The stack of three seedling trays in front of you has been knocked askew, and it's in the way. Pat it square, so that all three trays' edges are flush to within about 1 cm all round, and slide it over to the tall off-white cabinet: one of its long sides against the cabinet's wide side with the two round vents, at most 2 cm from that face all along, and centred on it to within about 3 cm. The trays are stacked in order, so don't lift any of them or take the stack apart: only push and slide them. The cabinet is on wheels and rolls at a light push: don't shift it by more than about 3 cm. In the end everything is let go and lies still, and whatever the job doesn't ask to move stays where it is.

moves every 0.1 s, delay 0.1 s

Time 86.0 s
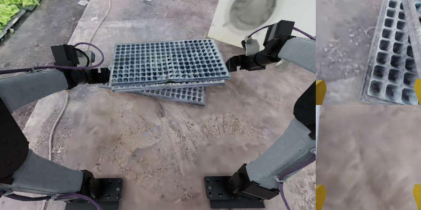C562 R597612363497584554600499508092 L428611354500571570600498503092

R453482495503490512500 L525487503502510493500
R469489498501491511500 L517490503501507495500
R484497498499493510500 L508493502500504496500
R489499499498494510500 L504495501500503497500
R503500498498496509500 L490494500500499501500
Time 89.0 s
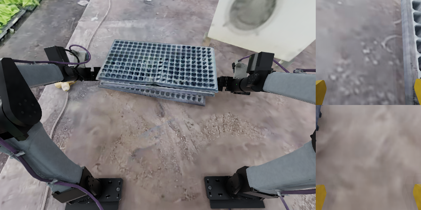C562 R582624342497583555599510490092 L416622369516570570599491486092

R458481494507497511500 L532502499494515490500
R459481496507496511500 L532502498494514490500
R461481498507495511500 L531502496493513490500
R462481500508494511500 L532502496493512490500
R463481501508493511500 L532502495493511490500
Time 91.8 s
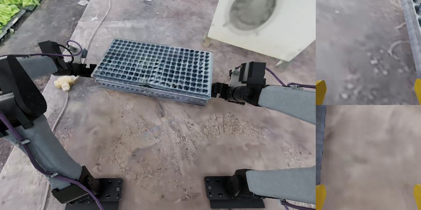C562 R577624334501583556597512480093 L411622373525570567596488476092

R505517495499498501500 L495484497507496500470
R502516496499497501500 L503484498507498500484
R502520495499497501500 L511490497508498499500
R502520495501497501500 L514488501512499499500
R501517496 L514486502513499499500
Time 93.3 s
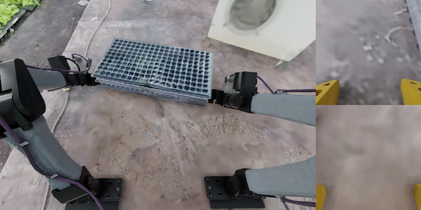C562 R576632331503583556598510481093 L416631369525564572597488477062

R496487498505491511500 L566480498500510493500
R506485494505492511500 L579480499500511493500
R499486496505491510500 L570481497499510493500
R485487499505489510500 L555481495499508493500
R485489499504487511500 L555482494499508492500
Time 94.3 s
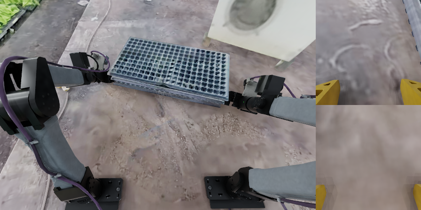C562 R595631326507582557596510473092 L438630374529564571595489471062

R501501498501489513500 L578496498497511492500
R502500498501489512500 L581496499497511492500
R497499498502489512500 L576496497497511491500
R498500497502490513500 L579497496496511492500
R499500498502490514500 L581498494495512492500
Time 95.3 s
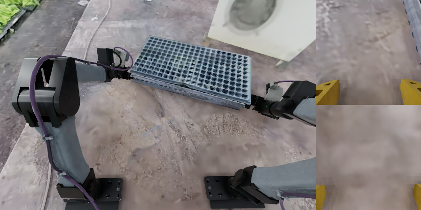C562 R617632322510582556594510467092 L464630380533564569593490465061

R487501501503491514500 L568500485493511493500
R486501502503490515500 L568500484493511493500
R494501501504490515500 L578499486493512493500
R492500501504491514500 L575499485494512493500
R487501500503491515500 L570499483494512493500
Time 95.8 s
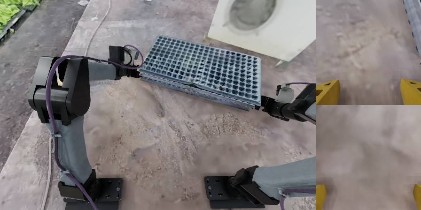C562 R628632319513582556593510463092 L476630382536564568592490461061

R486501502503490515500 L569499482494511493500
R493501502504491516500 L578499484494512493500
R490501502504492515500 L574498483494512493500
R486502501504492515500 L570499481494512493500
R486502503505491515500 L570499480494512494500
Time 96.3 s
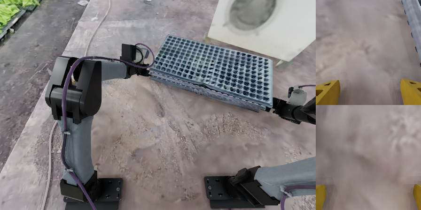C562 R637632317515582555592509461092 L487630384538564567590490459061

R493502502505491516500 L580498482494512494500
R490502503505492515500 L575498480494512494500
R486502502504492515500 L571498477494512494500
R485503503504491516500 L570499477494511494500
R492503504505492516500 L580498479494512494500
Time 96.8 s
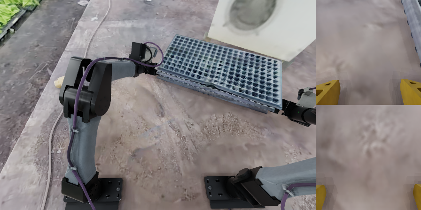C562 R645632315516582555591510460092 L496630386540565565589489456061

R489503504505492516500 L576498478495512494500
R485503503505492516500 L571498475494512494500
R485503504505492516500 L571498474494512494500
R489503505505492516500 L577498476494512494500
R486503506506492516500 L572497475495512494500
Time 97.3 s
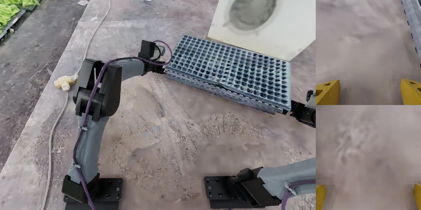C562 R654632313517582555590510457092 L508630389542564564588489453061

R485503505506493516500 L571498472494512495500
R477503507505492516500 L561497471494511495500
R477503508506491516500 L562497472494511495500
R479503508506492516500 L563497471495511495500
R480503508506492516500 L565496472495511495500
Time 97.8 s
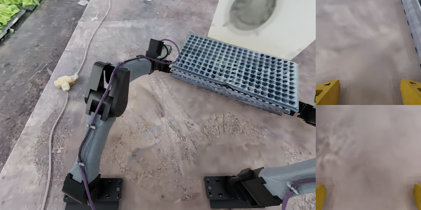C562 R660632312519582555589510456092 L516630390543565563587489452061

R479504508506492516500 L564497471495511495500
R477504509506492516500 L561497470495511494500
R474504510506492516500 L558497470495511494500
R474504510506492516500 L557497469495511495500
R475504510506492516500 L558497469495511495500
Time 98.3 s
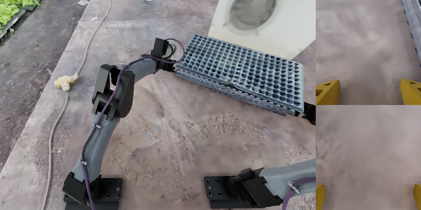C562 R664632311519581555589510455092 L521630391544565562586489450061

R475504509506492516500 L559497469495511495500
R473504510506492516500 L556497468495511495500
R470504510506492516500 L553496468495510495500
R469504511506491516500 L550497468495510495500
R468504511506491516500 L550497468495510495500
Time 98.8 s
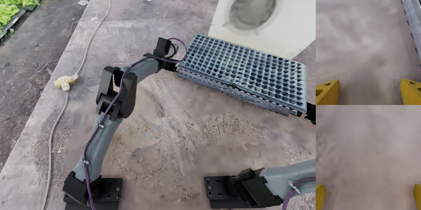C562 R666632310519581555588510454092 L523630391544565562586489450061

R468504511506491516500 L550496468496510494500
R468504511506492516500 L550496468496510494500
R468504511506492516500 L550496468496510494500
R468504511506492516500 L550496468496510494500
R468504511506492516500 L550496468496510494500
R468504511506492516500 L551496468496510494500
R468504511506492517500 L552496469496510494500
R469504509506492517500 L556496471496510494500
R470504508506492517500 L559496472496510494500
R471504508507492517500 L561496473496510494500
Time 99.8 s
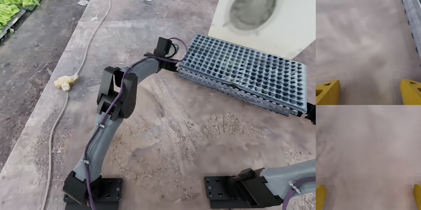C562 R667632310519582555588510454092 L524630392545565562586489450061

R470504508507492517500 L560496471495510495500
R470504509507491516500 L556496470495510495500
R469504510506491516500 L552496468495510495500
R475504508506492515500 L539496474496508496500
R481503504505493513500 L528496481496506497500
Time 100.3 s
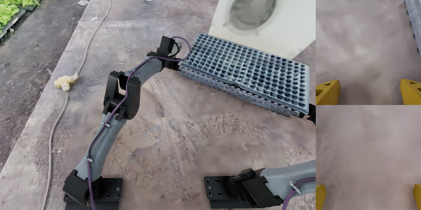C562 R668632309519582555588510454092 L527630393545564562586489450061

R488502501505495512500 L518496488497505497500
R494502498505496510500 L508496495498503498500
R505499490504498508500 L493497505499499499500
R516496483504500505500 L477498515501495501500
R508491477503500503500 L472479512504494501500
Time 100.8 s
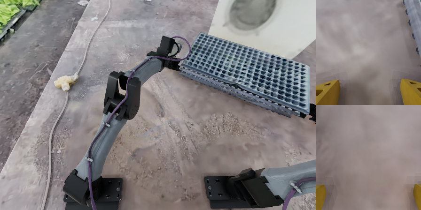C562 R670632308517582555588513454093 L527630393546565561585487449061

R496486476503499502500 L470460507506493501500
R481480474502495501500 L463451493505491502500
R471473469502491500500 L456444482504489504500
R467469460502486498500 L451434475505487503500
R465467454502482497500 L448425474507486503500
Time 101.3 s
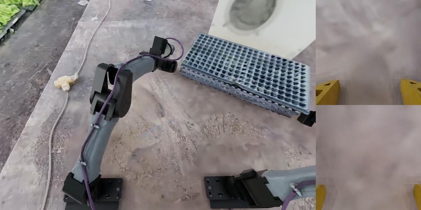C562 R668629295518583553588510454093 L514629385539571558588489455061

R461471454502476497500 L446425470506486503500
R456475456501472498500 L444431466504487503500
R448480463501469499500 L446440463502488503531
R440483468500467499500 L447450460499488503531
R429486484501466500500 L448456458497489503516
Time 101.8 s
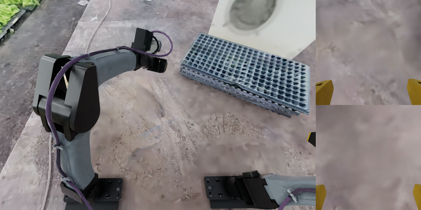C562 R659624275510586551598501478093 L496610369531573561593492463091

R425487498501466500500 L448459456496490504500
R424489514503467501500 L447458454495490504500
R426490525503468502500 L447457452495490504500
R426490534504469503500 L445456450495489505500
R427490536504470504500 L444457447494489506500
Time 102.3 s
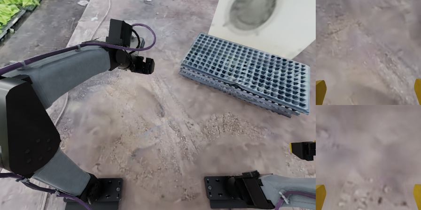C562 R635623278493587548598498517093 L478597354524577559596491472092

R428489534504472505500 L443458445494488506500
R430489533503473505500 L442460442493489507500
R429490532503474506500 L442463440492489507500
R429490530502474507500 L442465439491489508500
R430491529502475507500 L443465438491490507500
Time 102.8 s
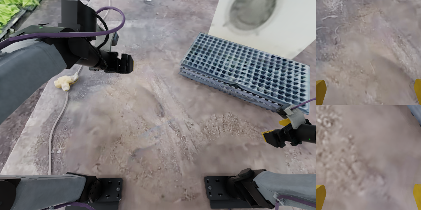C562 R611623293477588542585497553093 L459582337515581557599492485092

R431491528501476507500 L445460439492490507500
R432491527501477507500 L446455439493491507500
R434491527500477507500 L448453438494492507500
R438491526500480506500 L455459440493493506500
R443491527500482506500 L462466442493495504500
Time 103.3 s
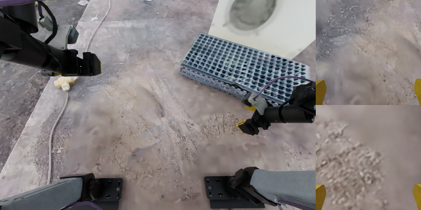C562 R585623305462588530560499580093 L437568320502586552600497500092

R455491525501488505500 L476475451493497503500
R466491523501492505500 L485481458494499502500
R479492515500497505500 L495486468496501502500
R488492510500499505500 L499488475
R494492505500501505500 L501490480
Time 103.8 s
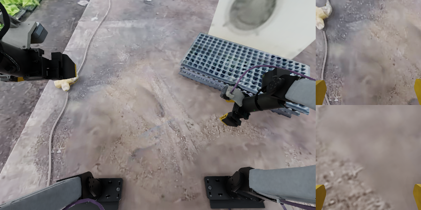C562 R572622312458587524548499588093 L430563311500589546600498503092

R495492503500501505500 L501490483
R495492502500500505500 L501489484
R495493502500500505500 L500489485
R495492502500500505500 L500489485
R495492502500500505500 L500489485
R495493501500500505500 L500489485502499502500
R495492502500500505500 L500489485502499502500
R494492502500500505500 L500489485
R494493501499500505500 L500489485502498502500
R494492501500499505500 L500489485502498502500
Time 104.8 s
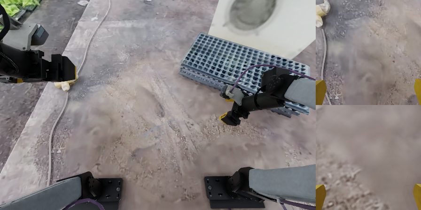C562 R573622312458587525549499587093 L430563310501589545600498502092

R494493501500499505500 L500490487
R494492501500499505500 L499493489
R495493501500499505500 L499494490
R494492501500499505500 L499494490
R494492501500499505500 L499494490
R494493501500499505500 L499494490
R494493501500499505500 L499494490
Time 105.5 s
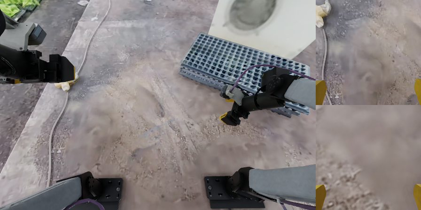C562 R573622312458587525549499587093 L431562309500589546600499502092

R494493501500499505500 L499494492
R495492501500499505500 L498495494
R494493501500499505500 L498497497
R494493501500499505500 L498499499
R494494499499499505500 L498499500
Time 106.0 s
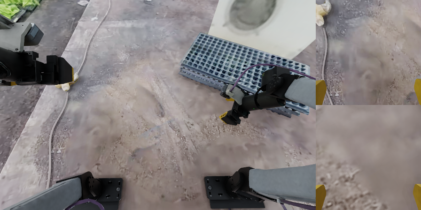C562 R573622313458587525549498587093 L431560307500589546600499502092

R494494499499499505500 L498499500
R494494499499499505500 L498499500
R494494499499499505500 L498499500
R493494499499499505500 L498499500
R493495498499499505500 L498499500
R493496496498499505500 L498499500
R493496496498499505500
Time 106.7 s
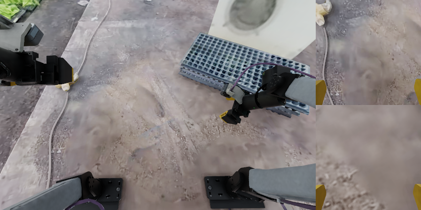C562 R573622313458587526549498587093 L431561306499589546600499502092

R493496496498499505500
R493496496499499505500
R488491495497499510500
R484486495497498514500
R490487499497499512500
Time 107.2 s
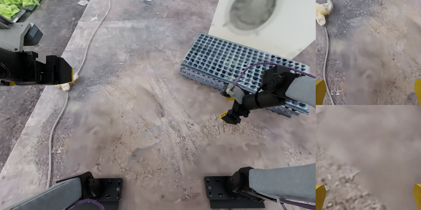C562 R572620313455586524549501587093 L431560306499589546600500503092

R498490502498499509500
R504494507499499507500
R507495510499500506500
R509495511499500505500
R509495511499500505500
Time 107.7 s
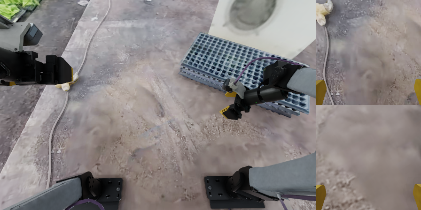C562 R573619318450584522548505588093 L431560306499589546600500503092

R508495510499500504500
R507496507499500504500
R504497503500501504500
R504497502500501503500
R500505501
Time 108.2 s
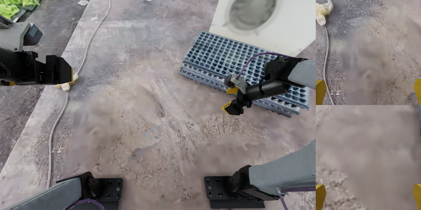C562 R574618321449583520547508588093 L431560306499589546600500503092

R496511500
R493519500501501501500
R490527498
R490528499501501499500
R490527499
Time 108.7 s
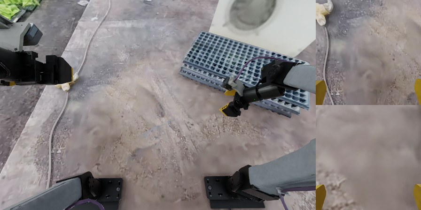C562 R572624320449583521547507588093 L431560306499589546600500503092

R494520500
R498516501500501498500
R503508505
R506503507500501498500
R510501510
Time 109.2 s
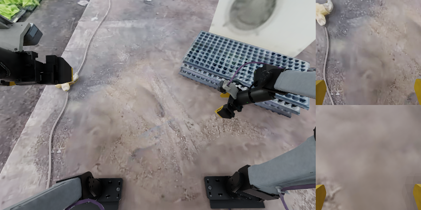C562 R571628321449583522547506588093 L431560306499589546600500503092

R513498513502501498500
R511499510
R510500508
R512500510
R513500512
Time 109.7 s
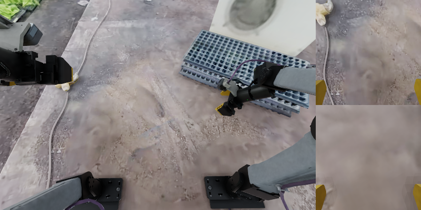C562 R572627325450584522547505588093 L431560306499589546600500503092

R513500511503501498500
R514500510503501498500
R514500510503501498500
R515500511504501498500
R514500510504501498500
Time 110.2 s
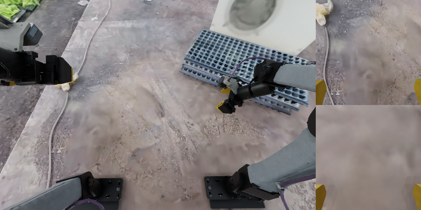C562 R573627327450584522547505588093 L431560306499589546600500503092

R513500509503501498500
R512500508503501498500
R512500507503501498500
R511500506503501498500
R511500506503501498500
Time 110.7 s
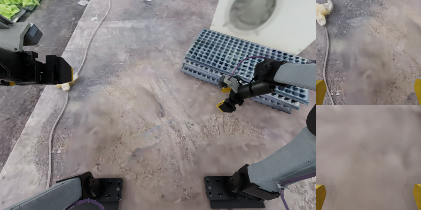C562 R574627328450584522547505588093 L431560306499589546600500503092

R511500506503501498500
R511501506503501498500
R511500506503501498500
R510501504502501498500
R508501504
R508501504
R508501504
R508501503
R508501503
R508501503
R508501503
R508501503
R507501503
R507501502
R506501502
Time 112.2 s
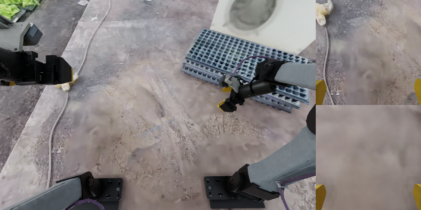C562 R575627329450584523547504588093 L431560306499589546600500503092

R506501502
R506501502
R506501502
R506501502
R505500502
R503500502
R502500502
R502500502
R499495499503501499500
R496489496505501498500
R490491490504501498500
R483493484502501499500
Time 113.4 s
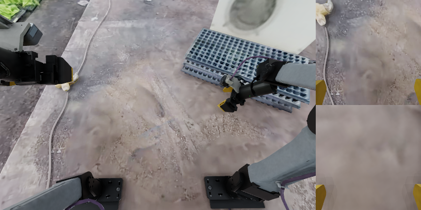C562 R576627329452584525548501588093 L431560306499589546600500503092

R476494488
R470496492498499502500
R462502503497498503500
R456507510496498503500
R462508508495499503500
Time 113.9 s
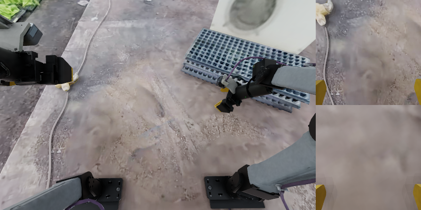C562 R570627330453584527548499588093 L431560306499589546600500503092

R461509510495500503500
R460506514496501502500
R463502512497501502500
R461502513
R464503511497501502500
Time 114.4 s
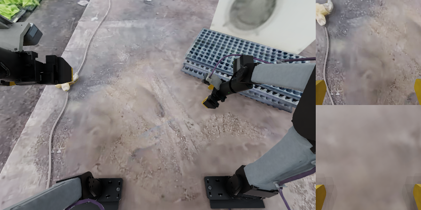C562 R558630336453585525548501588093 L431560306499589546600500503092

R470503508
R472502505
R476501503
R483501501
R488501499497499501500
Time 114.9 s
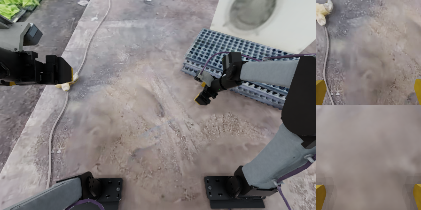C562 R551631340453585525549501587093 L431560306499589546600500503092

R494501500497499501500
R496500501
R496500500498498501500
R497500499
R497500500
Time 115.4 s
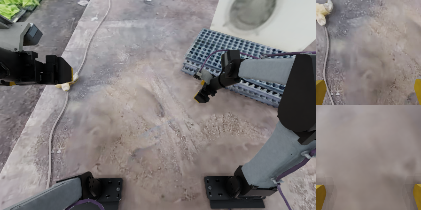C562 R551631342454585525549502587093 L431560306499589546600500503092

R498500503500498501500
R500499506
R500499507502498501500
R500499505502498501500
R500499505503499501500
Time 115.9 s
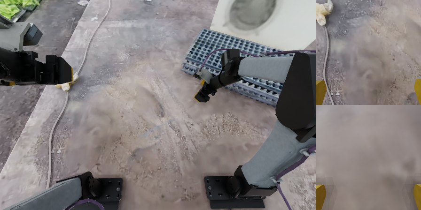C562 R552631343454586523549503587093 L431560306499589546600500503092

R500499505503499501500
R500499505503499501500
R499499505503499501500
R500499505503499501500
R499499505503499501500
R500499505503499501500
R499499505503499501500
R499499505503499501500
R496499500503499501500
R493499495
R487492489504499502500
R480486483505499502500
R474483476503498502500
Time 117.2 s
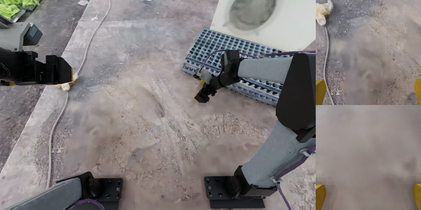C562 R551632341454585524549502587093 L431560306499589546600500503092

R470479473502497502500
R473471478501496502500
R479466480499497502500
R489456480498501501500
R495445477497504501500
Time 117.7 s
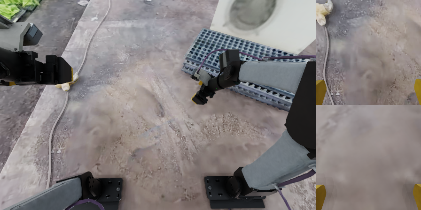C562 R547624338453584527548499587093 L431560306499589546600500503092

R501437474497510500500
R507436469496515500500
R511441464494519500500
R515447462493523500500
R518449463493525500500
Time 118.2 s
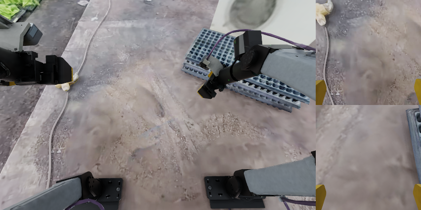C562 R551601332460584536563496578093 L431560306499589546600500503092

R518450464493526500500
R519447465493526500500
R519445464493527500500
R520444461493527501500
R520443458493526501500
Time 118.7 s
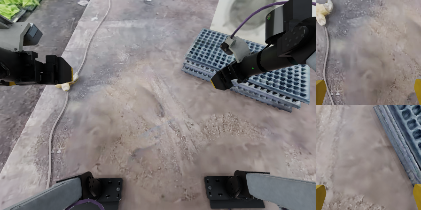C562 R561580327475585546584496553093 L431560306499589546600500503092

R521448456493526502500
R521453455493526502500
R521467455492526502500
R521476455492526502500
R518488459493523502500
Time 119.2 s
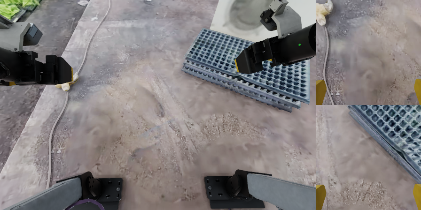C562 R572561319490586550597498523093 L431560306499589546600500503092

R516494462494520502500
R509497469496514501500
R504497475498510501500
R499497480499505500500
R496498482499503500500
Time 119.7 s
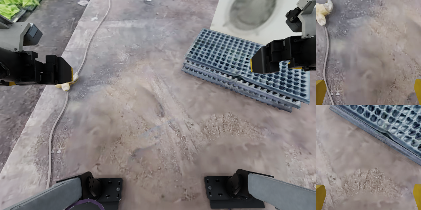C562 R578560313498588547600499505093 L431560306499589546600500503092

R495499483
R494499484
R494499484
R494499484
R494499484
R494499484
R494499485
R494499485
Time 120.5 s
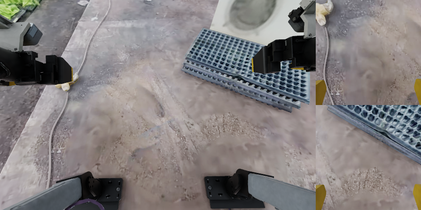C562 R578559313499588547600499504093 L431560306499589546600500503092

R494500486
R495502489
R495503490
R495503490
R495503491
R495503491
R495503491
R495503491
R495503491
R495503491
